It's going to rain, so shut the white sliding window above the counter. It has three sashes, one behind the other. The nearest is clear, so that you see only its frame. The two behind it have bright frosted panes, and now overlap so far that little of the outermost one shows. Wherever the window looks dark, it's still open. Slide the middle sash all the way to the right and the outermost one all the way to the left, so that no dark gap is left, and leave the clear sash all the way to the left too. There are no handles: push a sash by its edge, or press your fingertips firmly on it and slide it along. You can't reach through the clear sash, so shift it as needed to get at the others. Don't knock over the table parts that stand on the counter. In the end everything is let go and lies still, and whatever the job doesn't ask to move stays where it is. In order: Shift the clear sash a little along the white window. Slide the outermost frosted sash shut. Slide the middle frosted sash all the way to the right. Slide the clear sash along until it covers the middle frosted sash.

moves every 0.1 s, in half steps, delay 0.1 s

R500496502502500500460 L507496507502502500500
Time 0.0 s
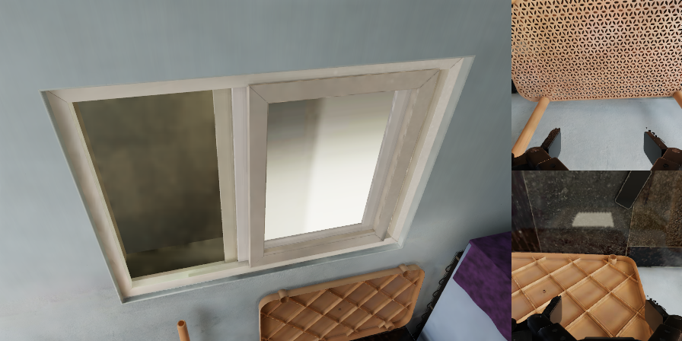C535 R570802396490588547403502477088 L387801350489587547403502475087

R499494506502500500460 L514492513
R497484514506498501460 L530480533508504502500
R494478521510498502460 L543472548514506503500
R492466531514496503460 L567456573520512504500
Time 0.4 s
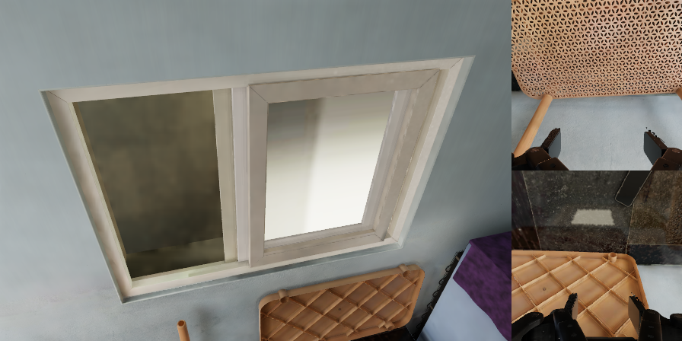C535 R570800398489587549403501476052 L390799353489586550403502476087

R490462537516496503460 L580450586524514505500
R488450547519494506468 L596440601525516505500
R485444552523494507483 L602436609530516504500
R483432562529492508494 L607430614530518504500
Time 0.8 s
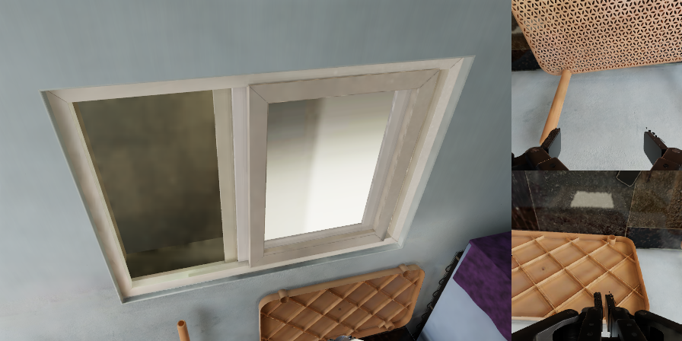C535 R568793404485581557404501473003 L405790369492577563401502485087

R482428566531492508500 L607432614530518502500
R482424570533492511500 L608432612530518502500
R482426570531492510500 L608434612531518500500
R481428572531492510500 L610438612531518500500
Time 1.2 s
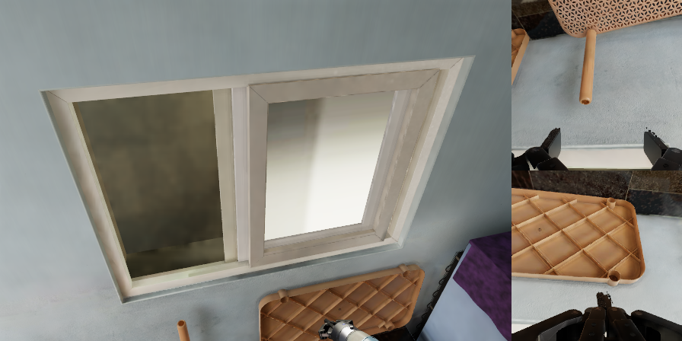C535 R564780416478567571405501469000 L424778390499564577400502497087

R479432573531490510500 L607440614531516500500
R478436575532490513500 L607446614531516500500
R478440575532490515500 L608448612531516500500
R478446575534492515500 L608456612531518498500
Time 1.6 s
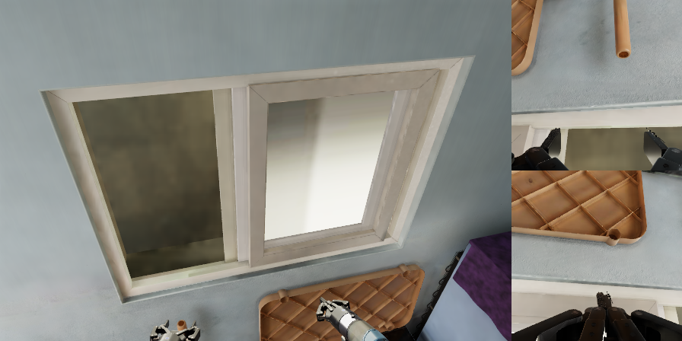C535 R561768430469550581407502464000 L443767410507548587400502507087

R478448575532492515500 L610458610531518496500
R478454575532490515500 L608462612529518496500
R478456575531490517500 L608464610529518496500
R479462571531490517500 L608470610529518496500
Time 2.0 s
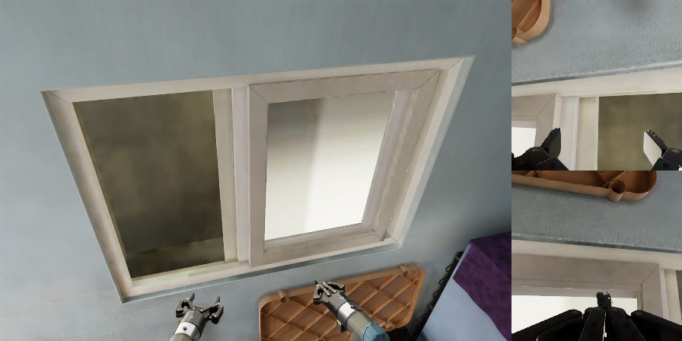C535 R557758443461530587409501459000 L463760430518530594402501519087

R480466567529490516500 L606474610530516494500
R482474558524492513500 L601476606528516493500
R483478552522492513500 L598480602526514493500
R488484540516494509500 L581484584522512494500
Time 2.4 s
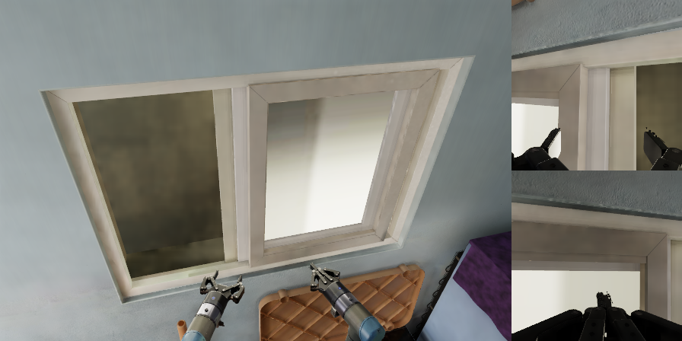C535 R554753455454510588411500454000 L482755450529512595404501529087

R491488535514496509500 L568490569517510495500
R494492521509498506500 L544492544513508497500
R495496515505498503500 L530496531509506498500
R499498506 L512496513
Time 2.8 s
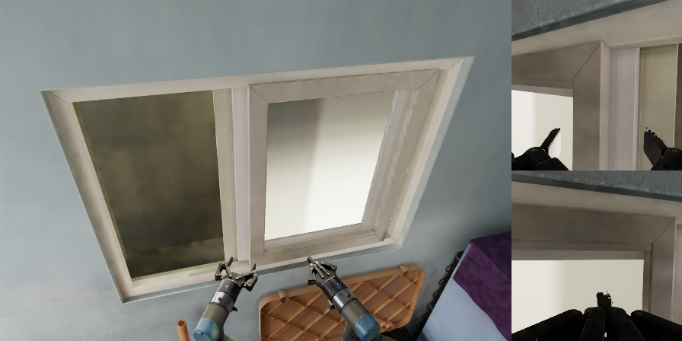C535 R552751460452501588412499452000 L493753461535502594406500535087

L505498507
hold
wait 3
L504500503500504500500
L509500508498508502500
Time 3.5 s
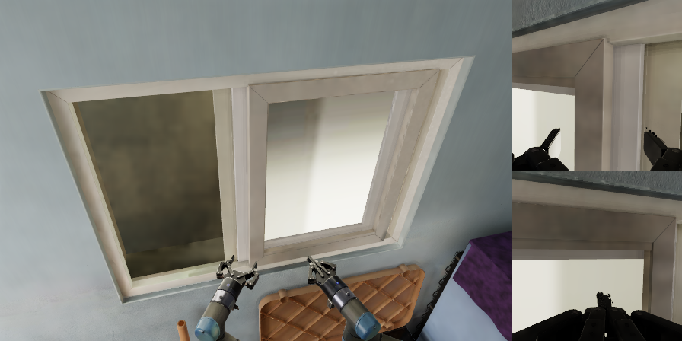C535 R552751461451500587413499451000 L494753462536500593407500536087

L517502516496518501500
L526502524493524503500
L529504528493532503500
L532504531493532505500
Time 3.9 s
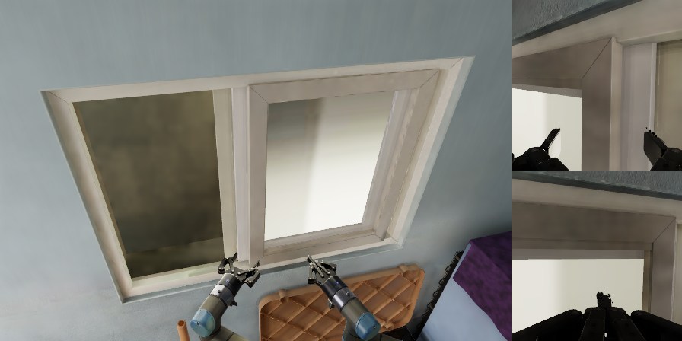C535 R552750461451500587413500451000 L497753465544502590410500544087

L530504531493532505500
L531504529493530505500
L528502522495522503500
L531502517498512502500
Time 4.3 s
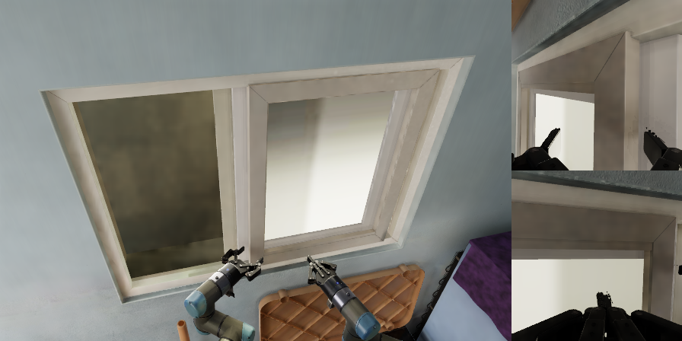C535 R552750461451500587413500451000 L503754471563508578422500563087

L531502510
L531502506
L533500507
L541500508
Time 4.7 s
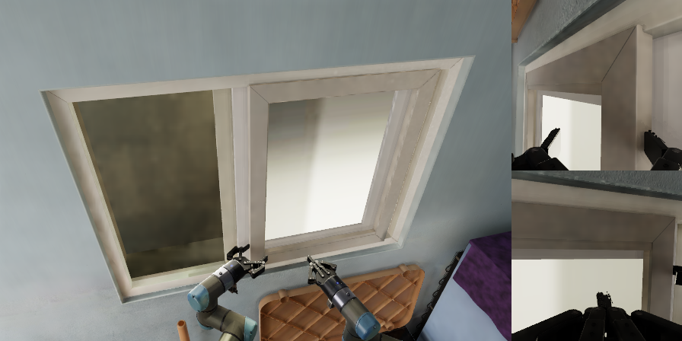C535 R552750461451500587413500451000 L507754473565509576424500565087

L539500508
L531502506
L522502504
L520502504
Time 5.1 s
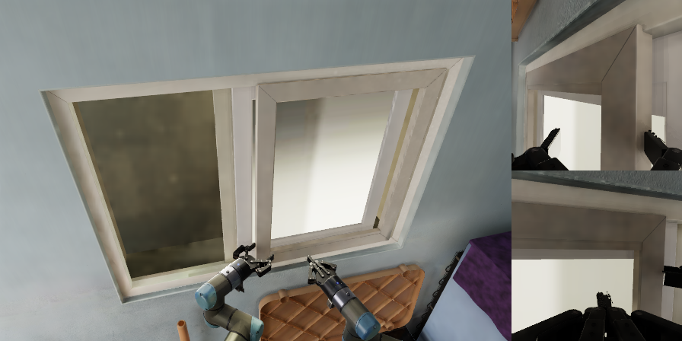C535 R552750461451500587413500451000 L513754474565509576424500565087

L512502500
L508502500
hold
hold
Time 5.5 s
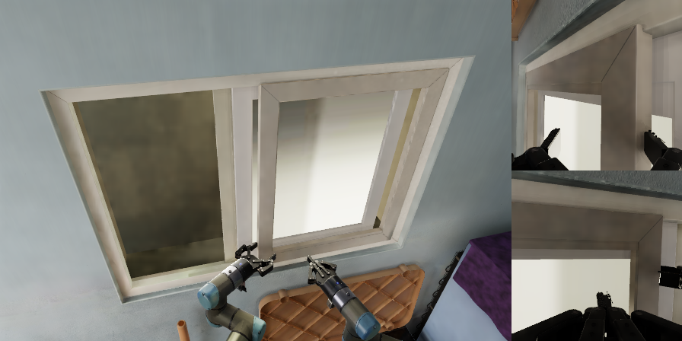C535 R552750461451500587413500451000 L515754475565509576424500565087

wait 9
L493502496
L483502494
L453500488
L430494484
L406496479
L401496476
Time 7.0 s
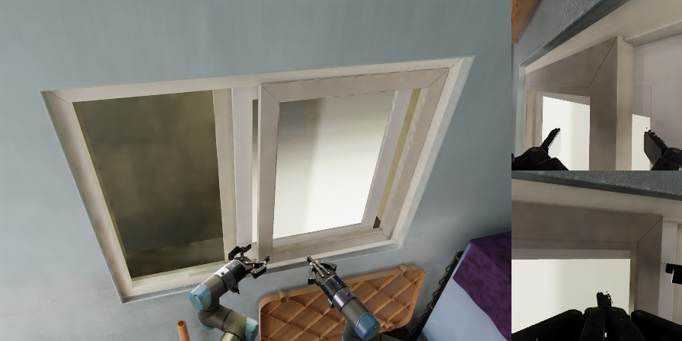C535 R552750461451500587413500451000 L507755473565509575424501565087

L410496492
L427496509
L454496527
L470500535
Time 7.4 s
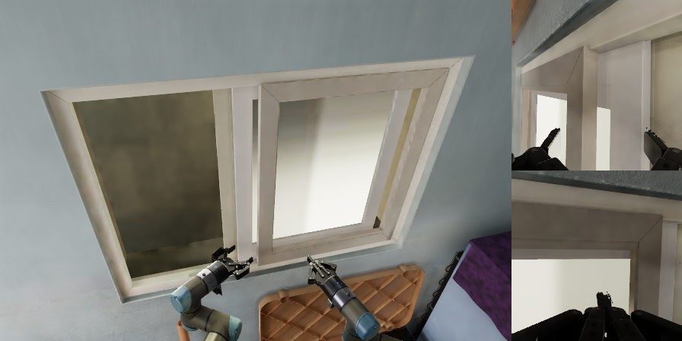C535 R552750461451500587413500451000 L493754471565509575424500565087

L504500529
L524500521
L534502511
L529500508
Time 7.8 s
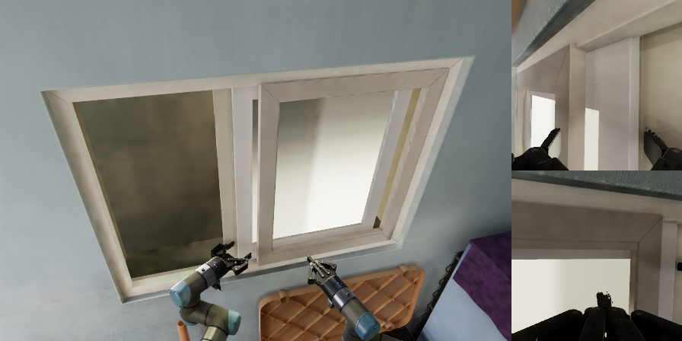C535 R552750461451500587413500451000 L492754477565509575424500565087

L527500508
L533500509
L547500512
L500500500
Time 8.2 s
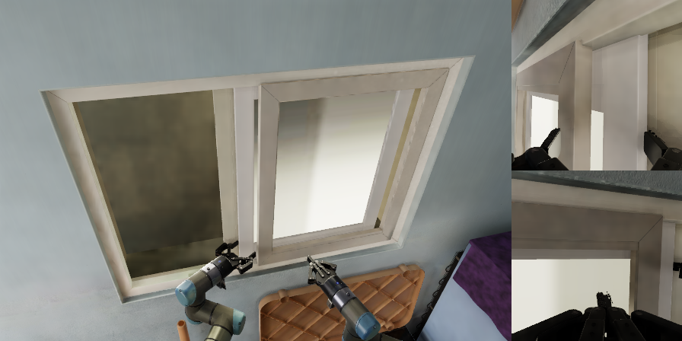C535 R552750461451500587413500451000 L496754478565509576424500565087

L500500500
L471508492
L498496498
hold
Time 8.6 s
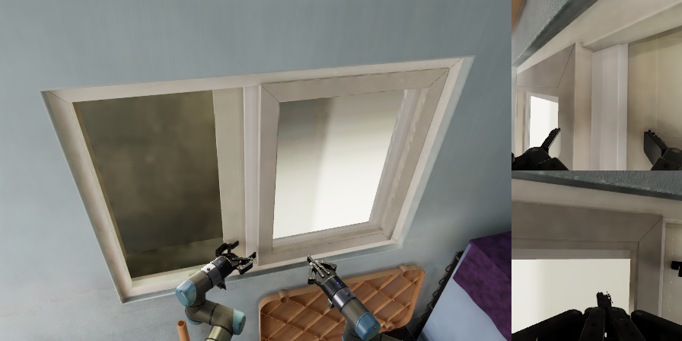C535 R552750461451500587413500451000 L496755478565509575424501565087

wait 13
L510498502
L520498504
L529496508
L532502513
L530502512
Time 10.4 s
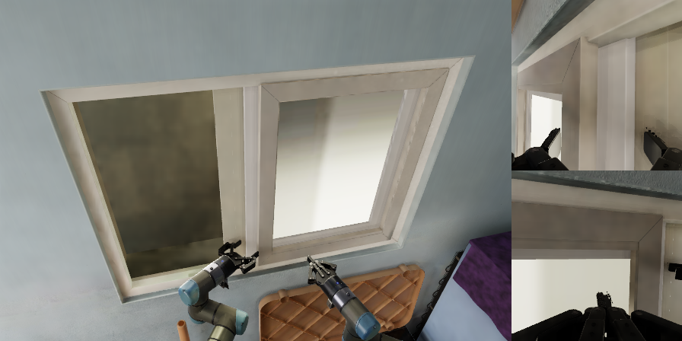C535 R552750461451500587413500451000 L499754478565509575424500565087

L525504509
L521504508
L521504508
L523504509
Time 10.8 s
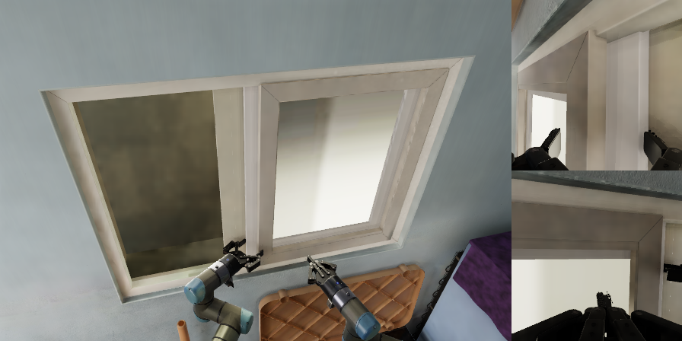C535 R552750461451500587413500451000 L504754480565508576424500565087

L500500500
L500500500
L479508492
L482498496
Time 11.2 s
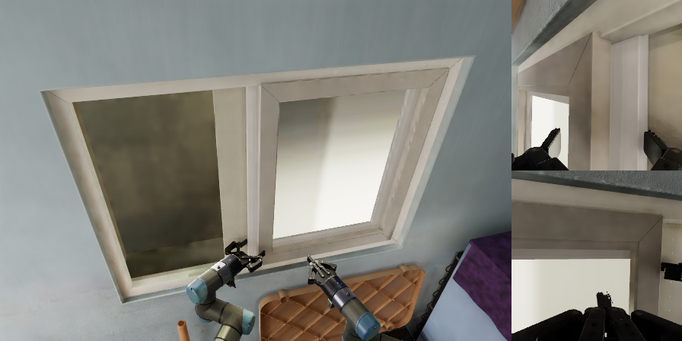C535 R552750461451500587413500451000 L505754480565509576424500565087

L490500498
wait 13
L506500501
L509500504
L513500505
